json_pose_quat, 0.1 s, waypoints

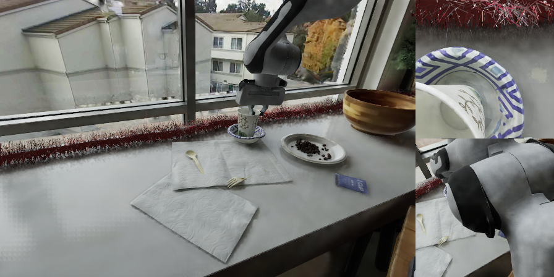R 600 -285 107, 3 11 -99, -37 -92 -12, 30. Camera 169 423 405, 62 -63 -46, -70 -71 2
{"arm": {"position": [0.600, -0.285, 0.107], "rotation": [0.059, -0.980, 0.190, -0.006], "gripper": 0.030}}

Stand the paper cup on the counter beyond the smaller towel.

{"arm": {"position": [0.601, -0.283, 0.106], "rotation": [0.055, -0.980, 0.189, -0.008], "gripper": 0.032}}
